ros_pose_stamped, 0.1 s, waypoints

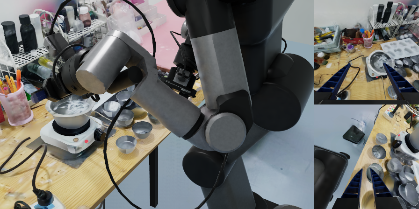R 164 45 29, 6 70 -71, 92 23 31, 23. L 334 321 228, 78 -20 -60, -25 -97 -1, 102. Camera -274 895 746, 39 -72 -58, -88 -48 0
right_pose: {position: {x: 0.1645, y: 0.0448, z: 0.0291}, orientation: {x: -0.522, y: -0.763, z: -0.332, w: 0.187}}
right_gripper: {position: 0.0233}
left_pose: {position: {x: 0.3338, y: 0.3211, z: 0.2282}, orientation: {x: 0.887, y: -0.116, z: 0.444, w: 0.054}}
left_gripper: {position: 0.1022}

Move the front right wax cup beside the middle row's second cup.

right_pose: {position: {x: 0.1648, y: 0.0395, z: 0.0442}, orientation: {x: -0.522, y: -0.763, z: -0.330, w: 0.189}}
right_gripper: {position: 0.0314}
